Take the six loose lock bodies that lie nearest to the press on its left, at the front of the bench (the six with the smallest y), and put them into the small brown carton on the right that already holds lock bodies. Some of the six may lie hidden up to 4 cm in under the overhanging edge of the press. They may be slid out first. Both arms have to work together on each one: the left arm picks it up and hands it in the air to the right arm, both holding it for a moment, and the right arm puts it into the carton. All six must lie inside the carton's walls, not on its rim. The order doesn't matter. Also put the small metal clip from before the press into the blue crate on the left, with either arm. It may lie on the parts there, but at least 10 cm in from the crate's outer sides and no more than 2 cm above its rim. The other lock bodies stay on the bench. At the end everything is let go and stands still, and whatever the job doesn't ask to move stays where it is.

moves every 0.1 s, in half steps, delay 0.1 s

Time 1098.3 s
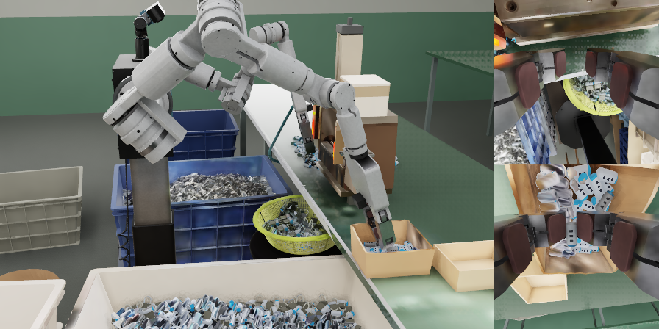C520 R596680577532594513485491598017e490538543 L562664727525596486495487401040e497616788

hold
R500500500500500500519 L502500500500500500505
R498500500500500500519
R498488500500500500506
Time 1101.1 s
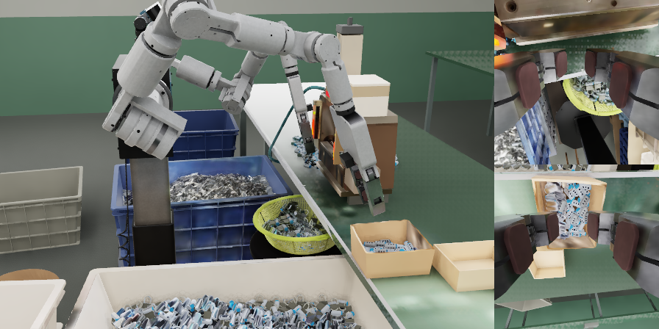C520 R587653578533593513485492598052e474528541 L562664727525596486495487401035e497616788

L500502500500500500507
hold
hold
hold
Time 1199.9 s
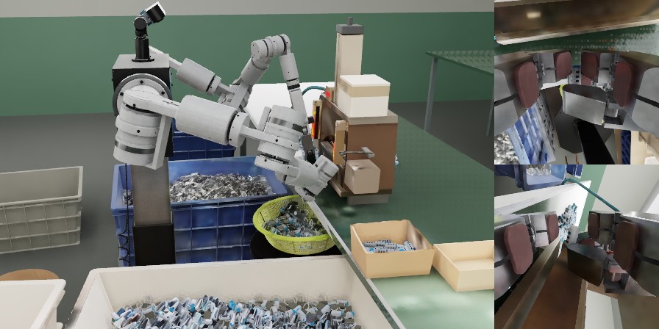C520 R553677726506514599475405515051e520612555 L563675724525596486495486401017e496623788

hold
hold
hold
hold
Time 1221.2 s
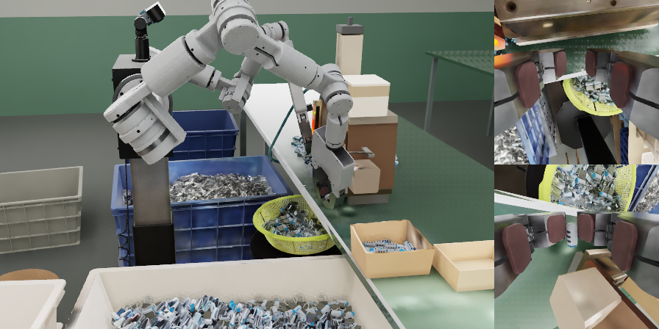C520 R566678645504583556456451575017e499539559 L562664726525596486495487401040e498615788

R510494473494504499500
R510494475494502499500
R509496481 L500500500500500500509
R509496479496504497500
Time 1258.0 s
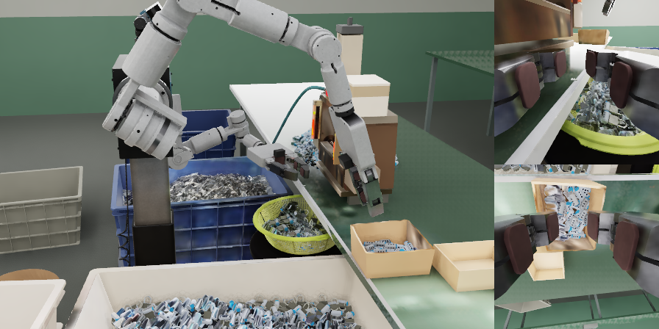C520 R586653578533594513484491598051e474518568 L554686720550507414414503450040e426689780

hold
hold
L500500500500500500508
hold
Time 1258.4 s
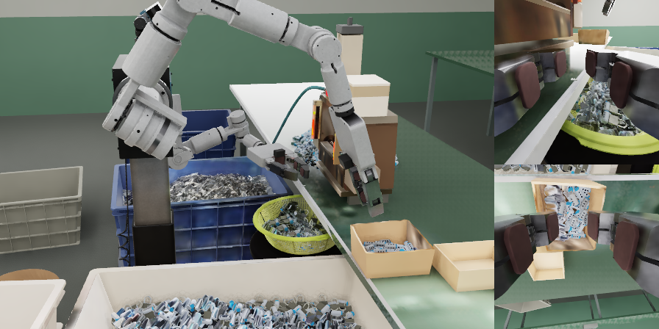C520 R586653578533594513484491598052e474518568 L554686720550507414414503450040e426689780

hold
hold
L500500500500500500507
hold
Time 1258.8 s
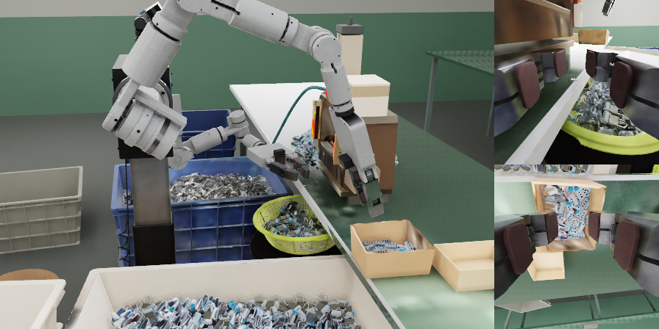C520 R586653578533594513484491598053e474518568 L554686720550507414414503450040e426689780

L505510495
L510518489500500500505
L510520487500500500505
L510516487e496502526
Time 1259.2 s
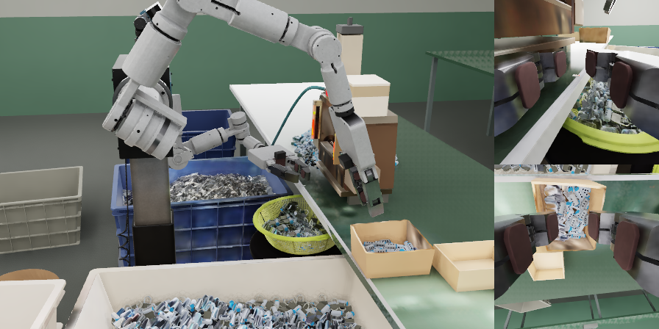C520 R586653578533594513484491598052e474518568 L555689720551507414414503449040e426689781

L510516487e493504533
L504520488500502500505
L503514496500502500506
L502510500
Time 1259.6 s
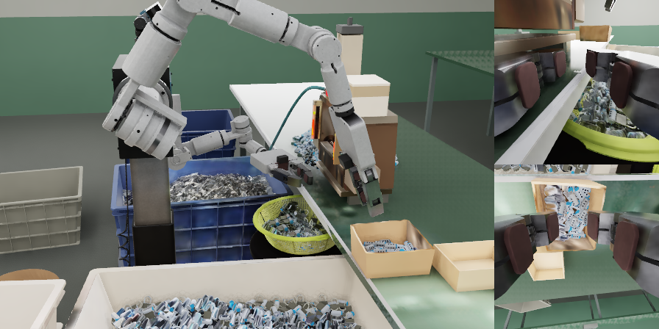C520 R586653578533594513484491598052e474518568 L557692717550506414414503450038e426689784

L500508500
L500506500e489502521
L500504500500500500496e488502525
L496504499500500500495
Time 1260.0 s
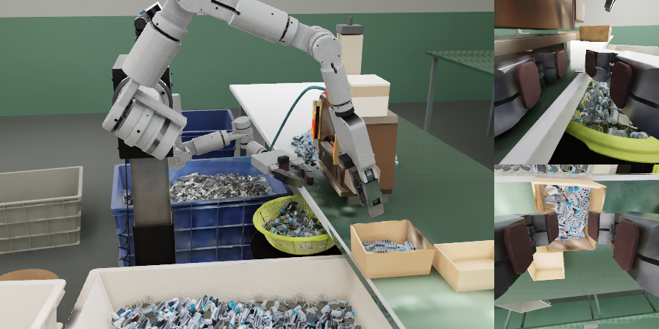C520 R586653578533594513484491598053e474518568 L558692717550506414414504450032e426689786

hold
hold
L500502500500500500492
L500502500500500500494e495500518
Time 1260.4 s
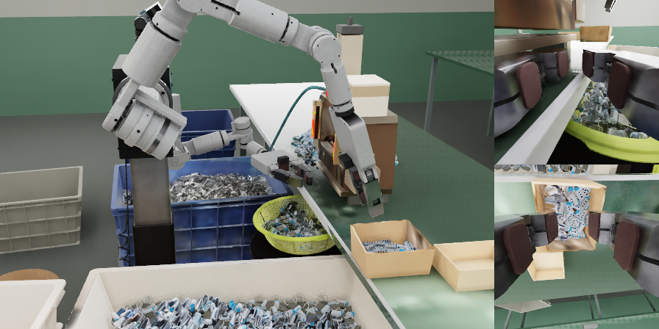C520 R586653578533594513484491598053e474518568 L558692717550505414414504450027e425689787

Le493500519
hold
L500500500500500500494
L500500500500500500494
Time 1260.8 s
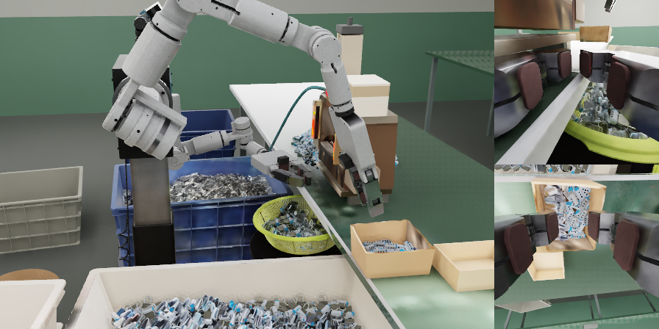C520 R586653578533594513484491598052e474518568 L557692717550505414414504450020e424689789

hold
L500500500500500500500
L500500500
hold
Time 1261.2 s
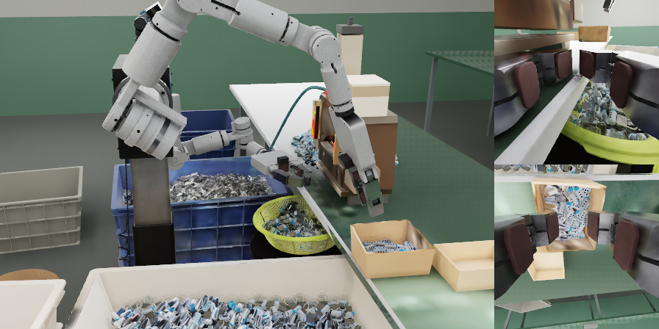C520 R586653578533594513484491598052e474518568 L557692716550505413413504450017e424689789

hold
hold
hold
L500506502
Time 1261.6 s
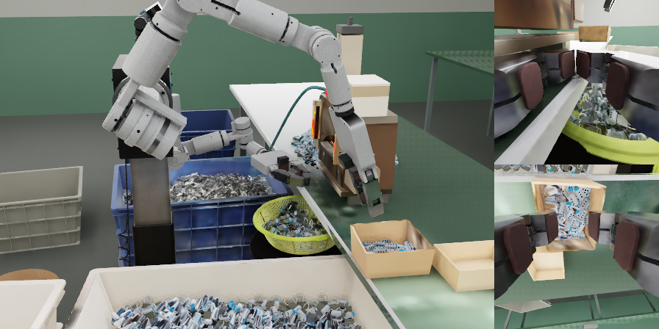C520 R586653578533594513484491598053e474518568 L557692716550505414413504450016e424689789

L497512506502500502500
L497510506
L500504502
hold
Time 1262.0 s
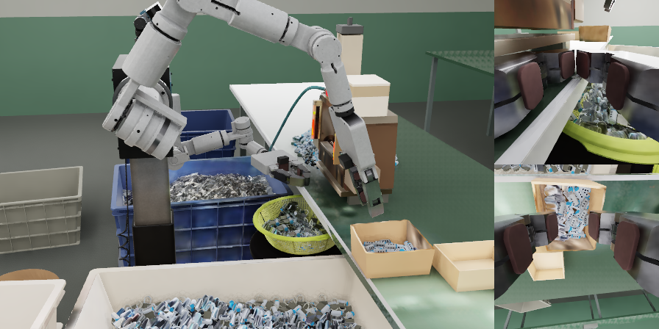C520 R586653578533594513484491598052e474518568 L557692716550506414413503450016e424689789

hold
L498498500
L498494500
L500490500e496500512
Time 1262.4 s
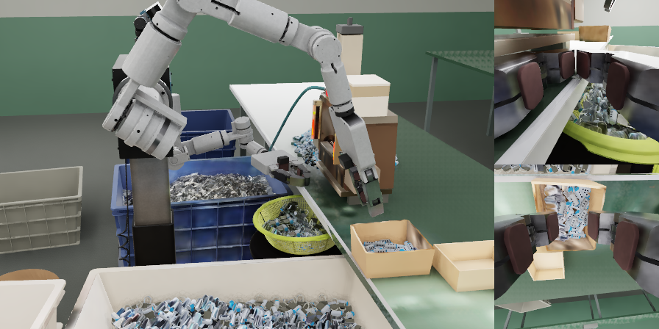C520 R586653578533594513484491598051e474518568 L557692716550506414413503450016e425689789

L500482500e496500514
L500476500
L500470500
L500478500
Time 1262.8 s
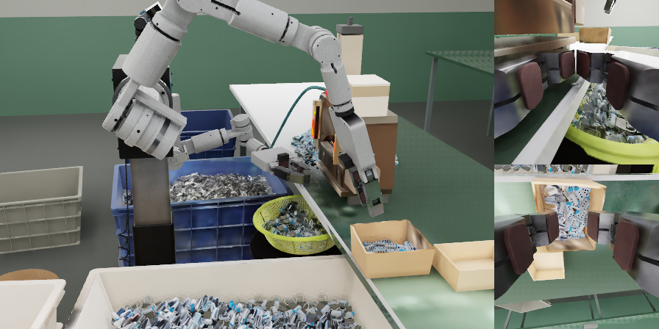C520 R586653578533594513484491598052e474518568 L557689717550506414413503450016e424689791

L500492500
hold
hold
hold
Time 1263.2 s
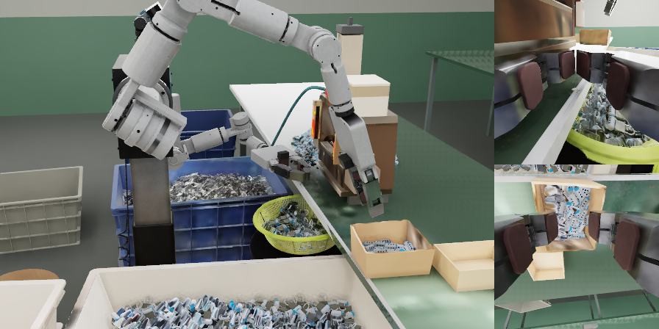C520 R586653578533594513484491598053e474518568 L557687717550506414414503450016e424689791

hold
hold
hold
hold
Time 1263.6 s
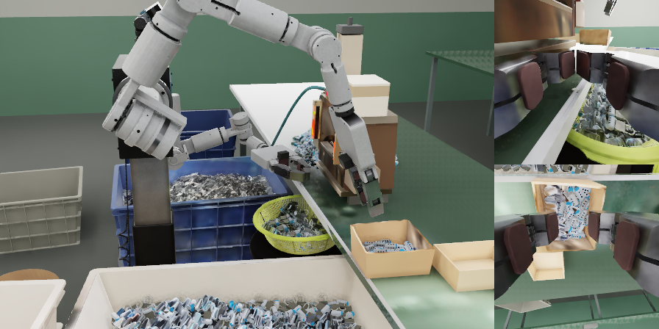C520 R586653578533594513484491598052e474518568 L557687717550506414414503450016e424689791

hold
hold
hold
hold
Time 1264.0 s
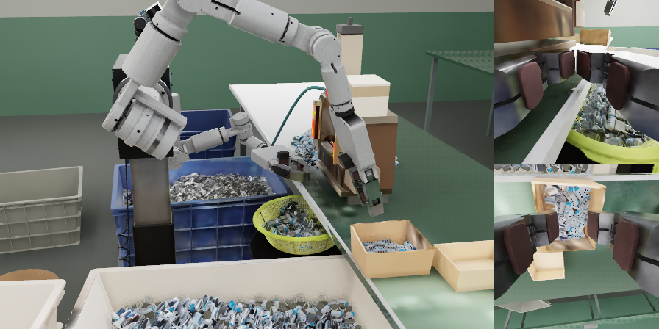C520 R586653578533594513484491598052e474518568 L557687717550506414414503450016e424689791

hold
hold
hold
hold
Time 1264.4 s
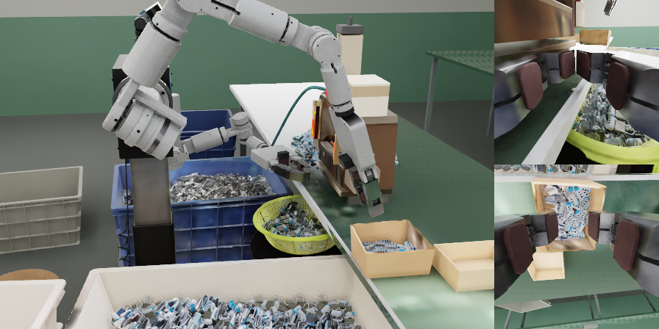C520 R586653578533594513484491598053e474518568 L557687717550506414414503450016e424689791

hold
hold
hold
hold
